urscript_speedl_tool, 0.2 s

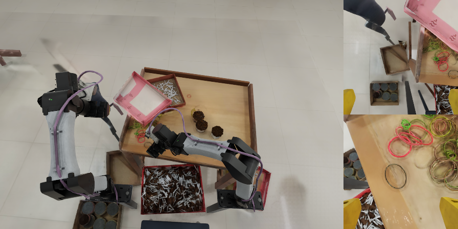R -69 892 358, -52 79 31, 53 2 85, 80. L -313 661 411, 3 89 45, 100 -1 -5, 94. Camera 957, 2 86 51, 100 -2 0

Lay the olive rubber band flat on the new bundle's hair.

speedl(in_tool([0.013, -0.020, 0.021, 0.00, 0.00, 0.00]), a=5) # right
rq_move(38) # right
speedl(in_tool([0.000, 0.000, 0.000, 0.00, 0.00, 0.00]), a=5) # left
rq_move(0) # left
